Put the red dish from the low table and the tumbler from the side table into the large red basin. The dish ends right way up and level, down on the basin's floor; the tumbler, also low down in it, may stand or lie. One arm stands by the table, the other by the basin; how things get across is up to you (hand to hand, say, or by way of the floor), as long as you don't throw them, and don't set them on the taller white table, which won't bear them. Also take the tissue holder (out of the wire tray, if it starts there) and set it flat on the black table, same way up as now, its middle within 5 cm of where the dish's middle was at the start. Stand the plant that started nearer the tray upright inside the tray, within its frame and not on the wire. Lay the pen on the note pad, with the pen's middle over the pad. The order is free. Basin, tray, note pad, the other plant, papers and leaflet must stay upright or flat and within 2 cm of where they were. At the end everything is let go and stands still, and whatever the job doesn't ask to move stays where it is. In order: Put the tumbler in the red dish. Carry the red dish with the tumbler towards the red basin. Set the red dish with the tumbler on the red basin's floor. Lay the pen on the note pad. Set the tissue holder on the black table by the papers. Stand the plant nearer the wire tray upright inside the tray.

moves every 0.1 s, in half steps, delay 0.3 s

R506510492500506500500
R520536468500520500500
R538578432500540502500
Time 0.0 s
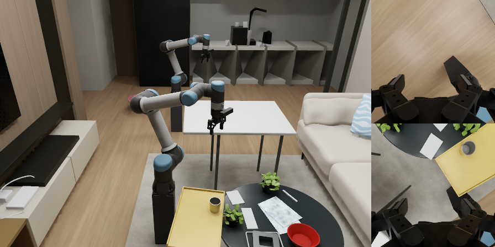C526 R544699619502600501431502428085 L557705999497600504432500427085

R548618398502560502500
R543654372502576502500
R527676360502588502500
R505692358502594504500
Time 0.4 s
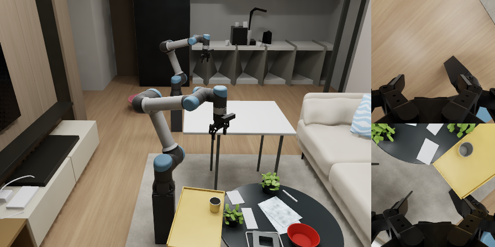C526 R551714606503600500414502450085 L557705999497600504432500427085

R481694366502596504500
R460688384502592504500
R444670408500586504500
R440644432502574502500
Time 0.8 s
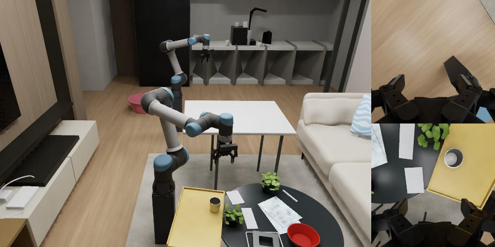C526 R552747580502600500400502507085 L557705999497600504432500427085

R448608456500556502500
R464570476502536502500
R482532494502516502500
R492510500
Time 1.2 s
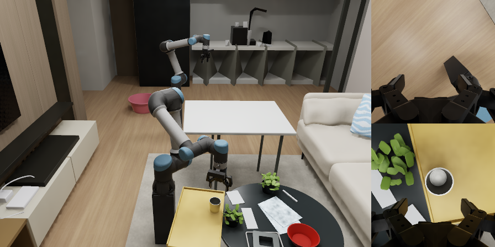C526 R543771568501600499413501548085 L557705999497600504432500427085

R496504504
R498504504
R498504504
R498504502
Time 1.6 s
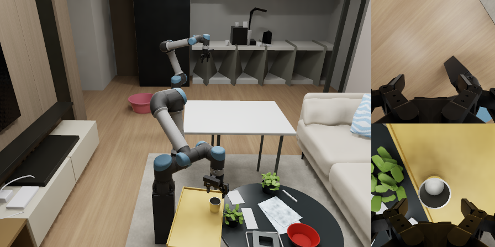C526 R541774567500600500415500552085 L557705999497600504432500427085

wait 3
R500512500
R500524500
R500534498
R500534496
R500534496
R500528498
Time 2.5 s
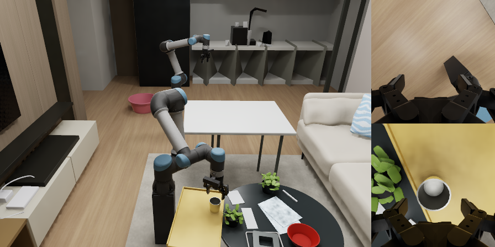C526 R541777567500600500415500552085 L557705999497600504432500427085

R500528498
R500530498
R500534500
R498528500
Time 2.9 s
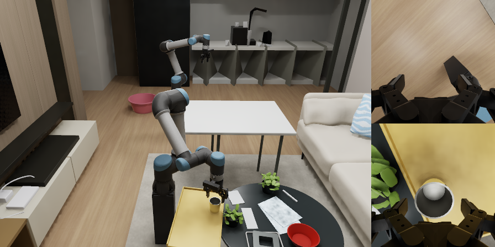C526 R541783567500600500415500552085 L557705999497600504432500427085

R500518500
R500510500
R500506500
R500506500
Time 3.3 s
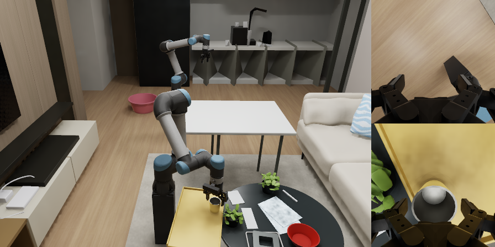C526 R541788567500600500415500552085 L557705999497600504432500427085

hold
hold
R500500500500500500460
R500500500500500500460
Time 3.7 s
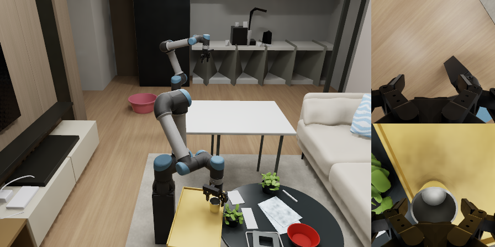C526 R541789567500600500415500552085 L557705999497600504432500427085

R500500500500500500460
R500498500498500500460
R500498500500500500460
R500498500500500500460
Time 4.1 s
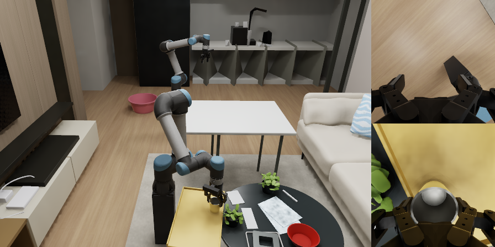C526 R541789567500600500415500552063 L557705999497600504432500427085

R500486498500500500460
R500474498
R500466498
R502464500
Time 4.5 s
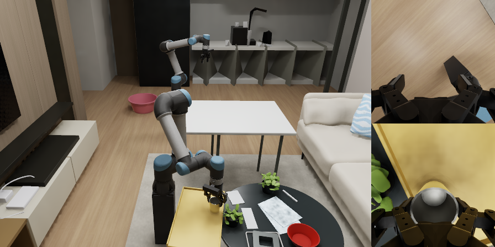C526 R541788567500600501415500552063 L557705999497600504432500427085

R502466498
R502466498
R500466498
R500464498
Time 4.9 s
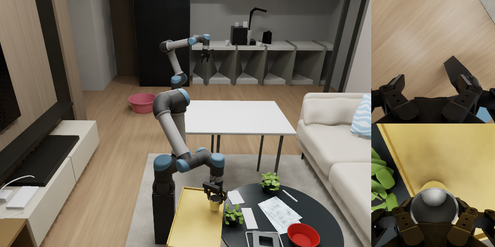C526 R541782567500600501415499552063 L557705999497600504432500427085

R500462498
R500466498
R500478498
R500488498
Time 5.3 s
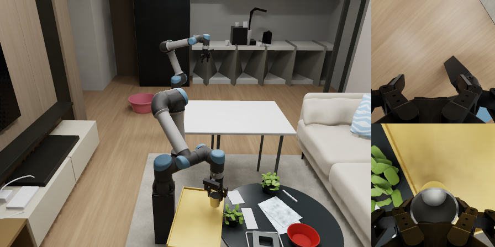C526 R541776567500600501415499552063 L557705999497600504432500427085

R502494498
R502494498
R500496498
R500496498
